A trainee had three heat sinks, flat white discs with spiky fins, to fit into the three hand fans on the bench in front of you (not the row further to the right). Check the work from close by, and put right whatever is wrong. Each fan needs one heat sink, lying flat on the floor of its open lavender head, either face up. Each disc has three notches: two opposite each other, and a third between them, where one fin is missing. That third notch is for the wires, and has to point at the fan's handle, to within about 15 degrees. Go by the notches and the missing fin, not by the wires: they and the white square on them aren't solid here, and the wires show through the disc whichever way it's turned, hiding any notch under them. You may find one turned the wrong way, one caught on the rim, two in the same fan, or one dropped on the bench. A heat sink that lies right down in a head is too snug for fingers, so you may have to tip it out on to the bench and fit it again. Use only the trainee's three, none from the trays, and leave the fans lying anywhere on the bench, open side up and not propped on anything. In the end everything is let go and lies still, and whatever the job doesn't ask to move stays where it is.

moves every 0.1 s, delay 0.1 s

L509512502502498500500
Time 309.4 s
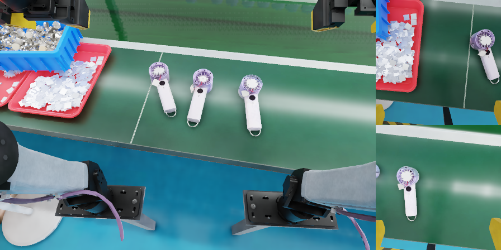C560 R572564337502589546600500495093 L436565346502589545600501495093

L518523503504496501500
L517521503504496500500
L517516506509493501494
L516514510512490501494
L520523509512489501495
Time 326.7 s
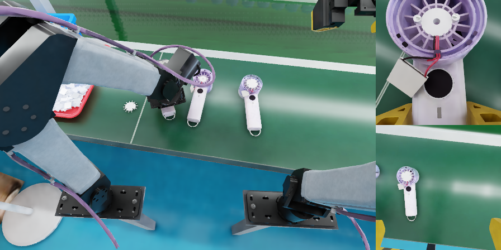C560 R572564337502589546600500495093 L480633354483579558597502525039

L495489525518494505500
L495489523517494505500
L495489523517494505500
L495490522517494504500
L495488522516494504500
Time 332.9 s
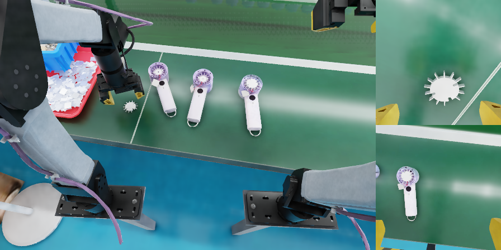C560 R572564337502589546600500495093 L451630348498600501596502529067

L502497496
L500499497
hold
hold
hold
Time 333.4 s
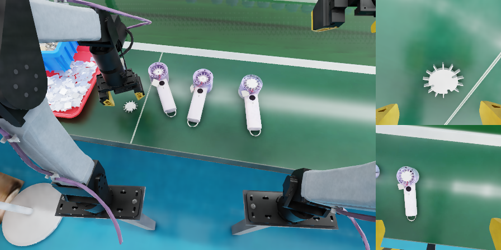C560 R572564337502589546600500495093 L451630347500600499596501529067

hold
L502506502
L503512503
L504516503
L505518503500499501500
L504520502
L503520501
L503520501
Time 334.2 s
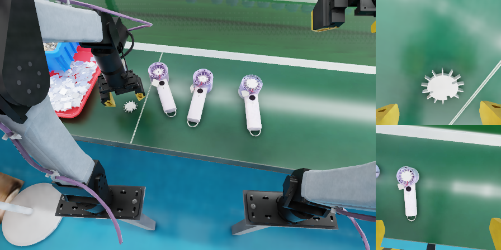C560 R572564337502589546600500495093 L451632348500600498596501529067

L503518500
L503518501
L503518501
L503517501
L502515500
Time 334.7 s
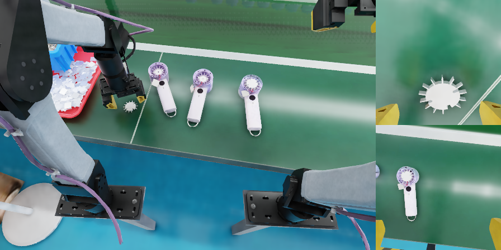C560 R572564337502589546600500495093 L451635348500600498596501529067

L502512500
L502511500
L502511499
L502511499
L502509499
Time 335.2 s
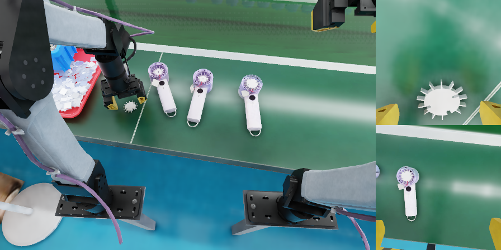C560 R572564337502589546600500495093 L452637348500600498596501529067

L501505500
L500501502
hold
hold
hold
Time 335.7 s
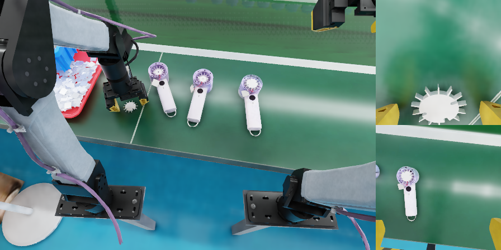C560 R572564337502589546600500495093 L452638348500600499595501530067

hold
L500500499500500500494
L500500499500500500494
L500500499500500500488
L500500499500500500488
L500500499500500500488
L500500500500500500488
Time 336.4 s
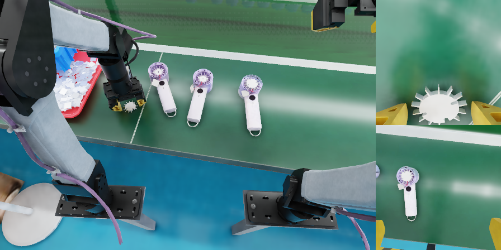C560 R572564337502589546600500495093 L452639348500600499595501530050

L500499500500500500488
L500499500501500500488
L500499500501500500494
L500499500500500500494
L502485503502502500494
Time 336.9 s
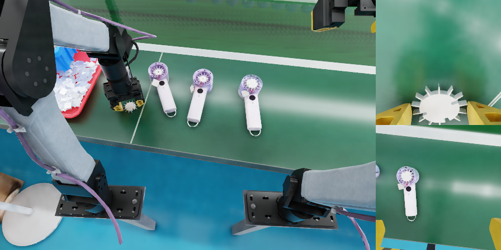C560 R572564337502589546600500495093 L452639348500600499595501530045

L505470506504503501504
L510457513510508502500
L514446520516512503500
L518448527520516504500
L520455530521517506500
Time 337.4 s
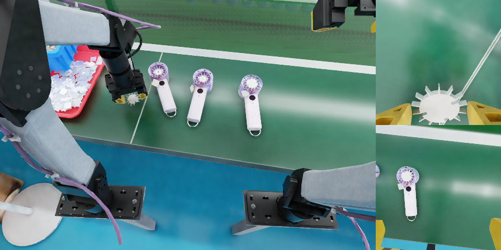C560 R572564337502589546600500495093 L458628352500599511598498522045

L522466534521518506500
L524471540522518506500
L517474538520513504500
L517473541521512504500
L516475540521511504500
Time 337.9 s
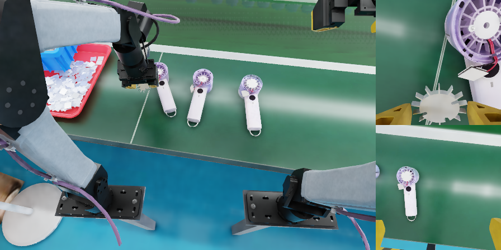C560 R572564337502589546600500495093 L466624358498597526600501503045

L517475540520512504500
L515477536518510503500
L512481533516508502500
L511486531514507502500
L511489529513507502500
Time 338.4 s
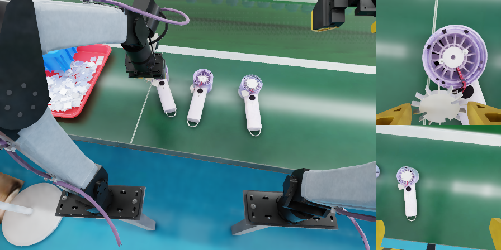C560 R572564337502589546600500495093 L471621365499592539600503494045

L510492526512506502500
L509493524511505502500
L508494522510505502500
L507497521509505502500
L506498519509505502500
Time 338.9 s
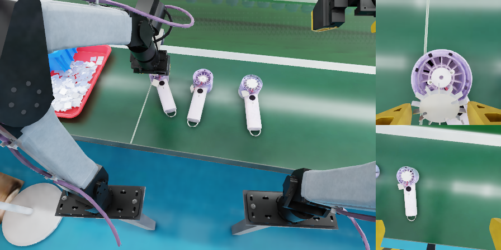C560 R572564337502589546600500495093 L474621370501589545599504489045

L504497516508504502500
L503496513506503502500
L501496511505502502500
L501496511505502502500
L501496511505502502500
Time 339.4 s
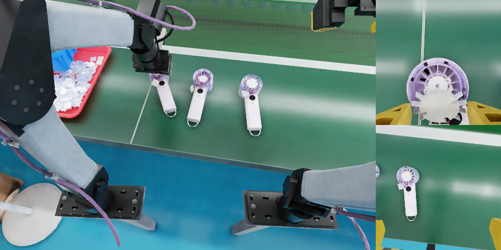C560 R572564337502589546600500495093 L475621371502588548599505487045

L501496510505502502500
L501497509504501502500
L501497506503501501500
L501498504
L500497503
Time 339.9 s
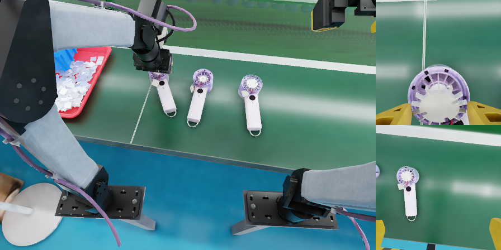C560 R572564337502589546600500495093 L475621373501586551599507486045

L500498501
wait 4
L500500501
L501502502
L501504503
L501506504
L500508503
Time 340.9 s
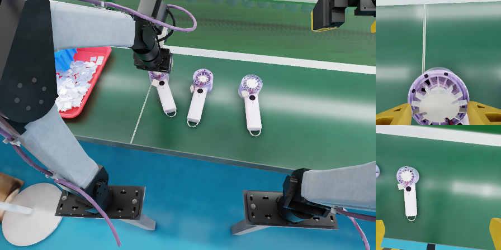C560 R572564337502589546600500495093 L475621374501586551599507486045

L500508502
L500508501
L500509500
L499510498
L499511496
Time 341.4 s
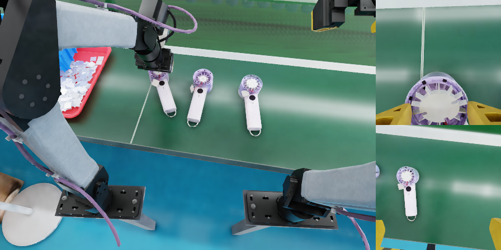C560 R572564337502589546600500495093 L476622376502585553599507486045

L499511495
L499510495
L498509496
L498509495
L498509495
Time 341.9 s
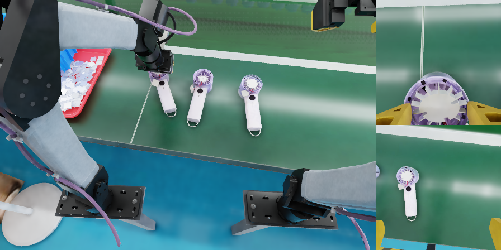C560 R572564337502589546600500495093 L476622375502585553599507486045

L499509494
L499507495
L500504497
L500503497
L499503496
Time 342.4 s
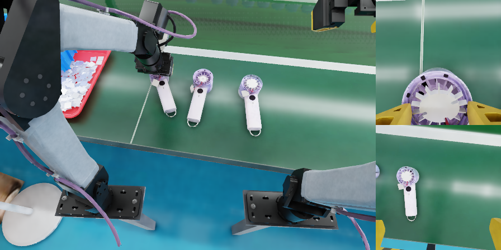C560 R572564337502589546600500495093 L475624374502585552599507486045

L499503495
L498503493
L498503493
L497503492
L497503492497499501500
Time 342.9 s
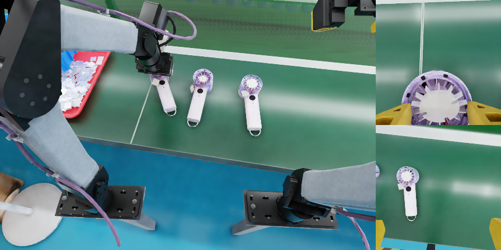C560 R572564337502589546600500495093 L476624375502585553599507486045

L497503492497499501500
L497503492497499501500
L497503492497499501500
L497503492497500501500
L497503492497500501500
L497503492497500501500
L497503493497500501500
L498502494
L498502495
L499502495
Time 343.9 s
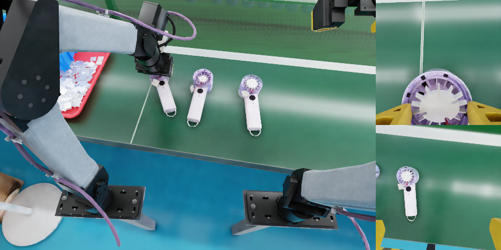C560 R572564337502589546600500495093 L475624374502585553599507486045

L499502497
L499502497
L499502498
L499502498
L499502498
L499502498
L500502498
L500502498
L500502498
L500502498
L499502498
L499502498
R494514500502500500500 L500502498499500500514
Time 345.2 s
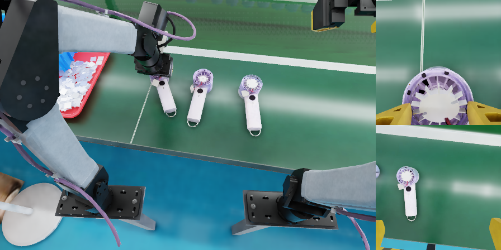C560 R572564337502589546600500495093 L475624374502585553599507486045

R488527500504500500500 L500502499499500500510
R489525499505500500500 L500502499499500500506
R489521503509501499494 L501497500
R490521508513502498494 L501493500
R486531507512502498493 L501489499
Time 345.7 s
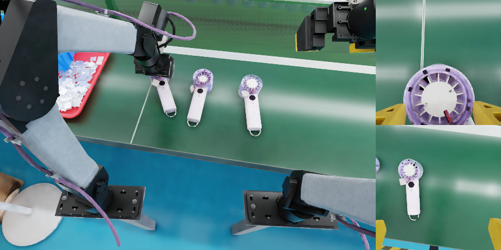C560 R567577335500588547600502498088 L475624373501586551599507486055

R486532508513502498491 L501479499
R488530511514503498492 L501469500
R489529511515504499500 L502458503504500498500
R489528512516504499494 L499442510509499496507
R488528512516504499494 L496430514513499494507
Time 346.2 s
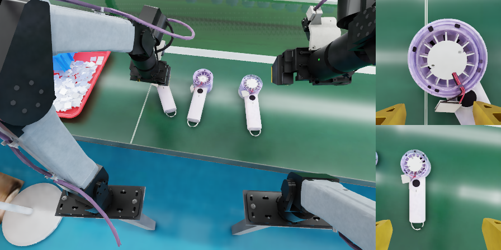C560 R559595334499585553600501500077 L471624364496592539598510485058

R487527513516504499500 L491428512514498493505
R488527514516505499494 L485432508512498493508
R488527514516505500494 L481437506511499493507
R488527513516505500500 L481439505511500494500
R488525514517505500500 L482439504511501494507
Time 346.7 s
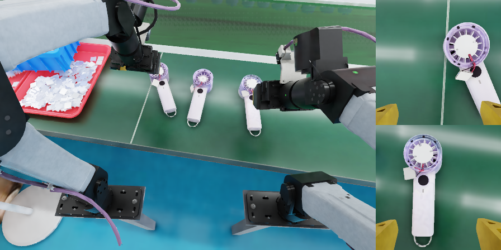C560 R552613333499580560600500502069 L462608359496592540599509491069

R487524514517505501500 L483438504511502494507
R487524515518506501500 L482438504512502494500
R493510515515506501500 L481438503512502495507
R498498516513506502500 L481439501511502495507
R503488516511506502500 L481439501511502496500
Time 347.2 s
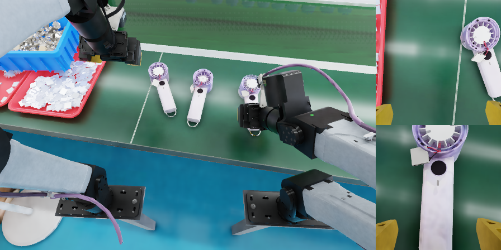C560 R547625333499574567600499502069 L453595354497593538600506494080

R503489511509505501500 L480440500512502496508
R503494507506504500500 L479441498512503496508
R504496505504504500500 L481443498512503496500
R503497503503503500500 L488451503512504497500
R502498502 L491456505512504498500
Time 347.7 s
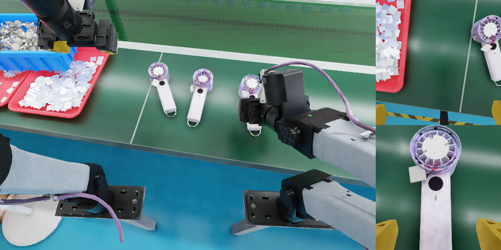C560 R548623336501570572600500498069 L443582348498593536600503498089

L493459506512504498500
L491459508513503498500
L492461511514503499500
L494465512513504499500
L495468514513504499500
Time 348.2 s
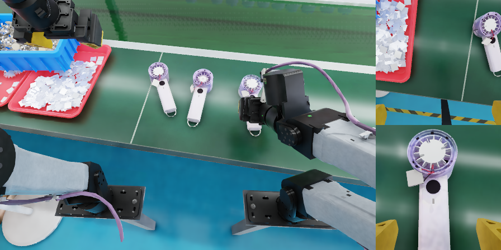C560 R548623337503569573600500497069 L438575344499594535600501498089

L495469515514503499500
L495471516513503500500
L495471517513503500500
L495470518514503500500
L496474519514503500500
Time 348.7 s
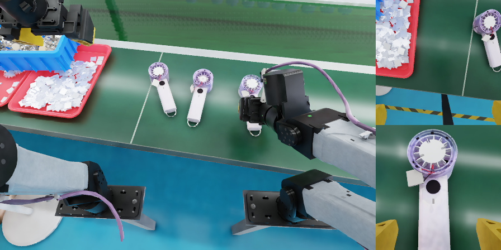C560 R548623337503569573600500497069 L436571341500594534600501498089

L498477520513503500500
L499478521514503500500
L499477522514503500500
L499477522514502500500
L498477522514502500500
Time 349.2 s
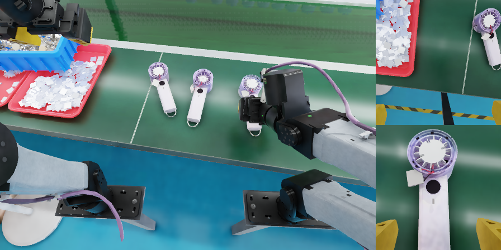C560 R548623337503569573600500497069 L436571341501594534600500497089

L498480521513502501500
L498486518511502501500
L499491516509501501500
L498493513507500501500
L498495509505500501500
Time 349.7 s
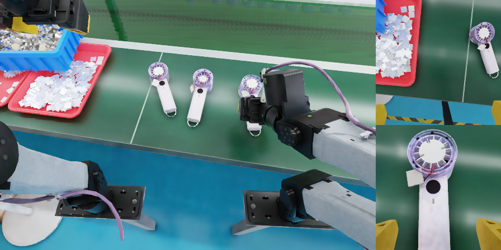C560 R548623337503569573600500497069 L436567345502591542600500495089

L499497505
L499498502
hold
hold
hold
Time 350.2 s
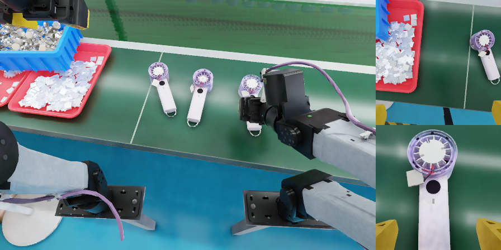C560 R548623337503568573600500497069 L436566347502589545600501495089

hold
R498510506
R497517512
R496522516
R497515515
R497507517504499502500
R496500519507499503500
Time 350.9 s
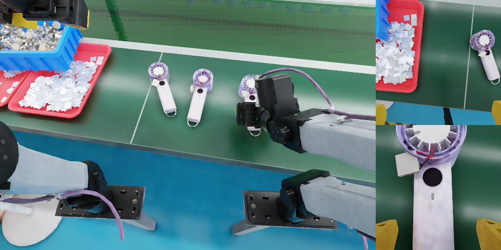C560 R548631338504572569600498497069 L436566347502589545600501495089

R497504517505499502500
R498506514503499501500
R499503512503499501500
R499503511503499501500
R499504511503499501500
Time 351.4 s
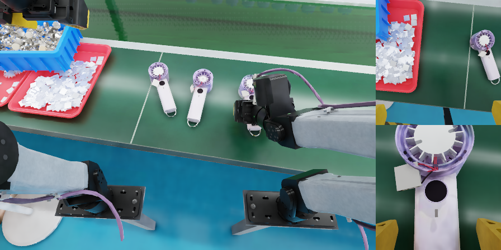C560 R547633342503570571600499496069 L436566347502589545600501495089

R499506510
R500506509
R500503507
R500501506
R500500504
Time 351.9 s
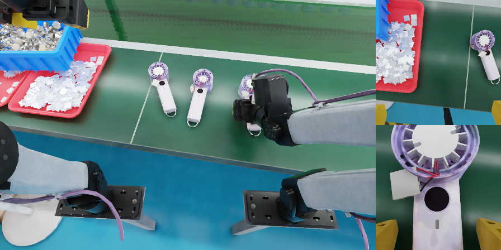C560 R547634344503569572600499496069 L436566347502589545600501495089

R500501503
R500502503
R500502503
R500502502
hold
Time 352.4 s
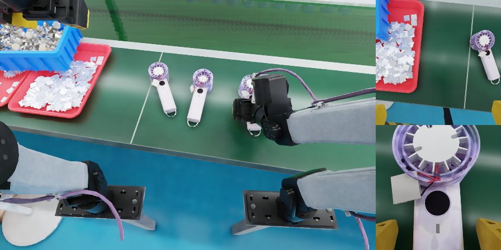C560 R547634344503569572600499497069 L436566347502589545600501495089

hold
hold
hold
R501501500500500500494
R501501500500500500494
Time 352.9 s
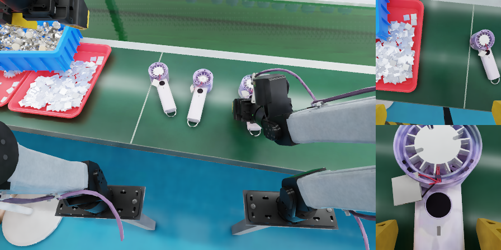C560 R547634345502569573600500497066 L436566346502589545600501495089

R501500500500500500488
R500500500500500500488
R500499500500500500488
R500499500500500500488
R500499500500500500488
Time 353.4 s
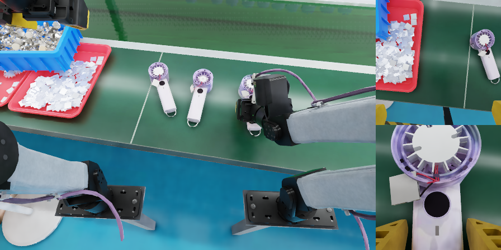C560 R547635345502569573600500497048 L436566346502589545600501495089

R500499500500500500488
R500499500500500500488
R499500500500500500488
R499500500500500500494
R499499500500500500494
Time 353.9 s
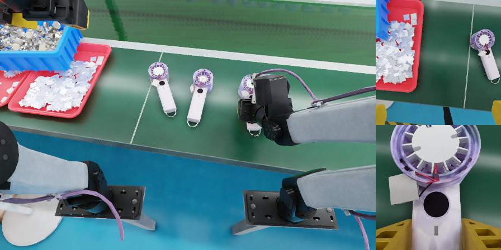C560 R547635345502569573600500497039 L436566346502589545600501495089

R500494500500500500494
R500488500500500500504
R501484500496499498500
R501480501494497495500
R504475504490495491500
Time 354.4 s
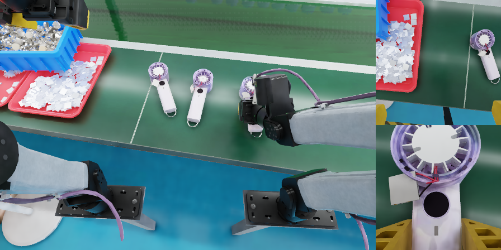C560 R547634343503572569600498499039 L436566346502589545600501495089

R507473504486493487500
R514473500483492485500
R520476494481492483500
R529480486478491482500
R534483481477490481500
